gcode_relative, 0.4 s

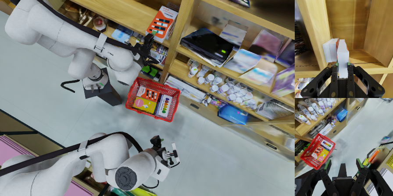R 348 -354 40, 48 0 -88, 1 -100 1, 90. L 472 276 103, 71 70 2, -1 -2 100, 31. Camera 287 -230 782, 6 22 -97, 96 -27 0

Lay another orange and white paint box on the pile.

T1 G91 G1 X0.0 Y0.0 Z0.0 A0.0 B0.0 C0.0 S90.8
T2 G91 G1 X31.7 Y31.6 Z-7.6 A-0.1 B0.0 C-0.1 S0.0
